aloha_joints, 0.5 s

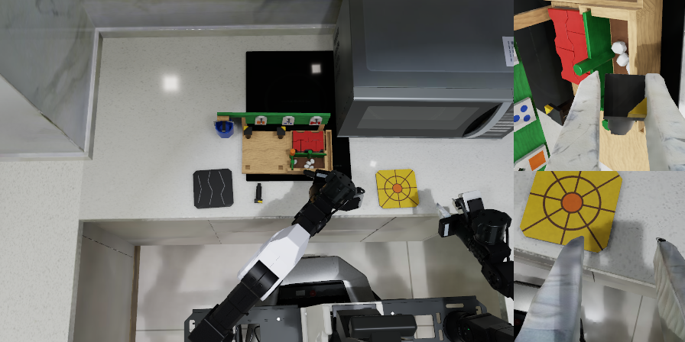R joints 10 81 -29 -12 1 -1, 302 -266 165, 76 16 -63, 20 -98 0, 40. L joints -44 125 -79 5 16 64, 400 35 96, 65 -17 -74, -72 16 -67, 23. Camera 59 219 1336, 28 -1 -96, -3 -100 0
[-0.765, 2.185, -1.375, 0.086, 0.281, 1.112, 0.23, 0.174, 1.419, -0.505, -0.214, 0.018, -0.015, 0.40]

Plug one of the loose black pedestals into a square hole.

[-0.661, 2.138, -1.007, -0.478, 0.396, 0.266, 0.00, 0.174, 1.419, -0.505, -0.214, 0.018, -0.015, 0.40]
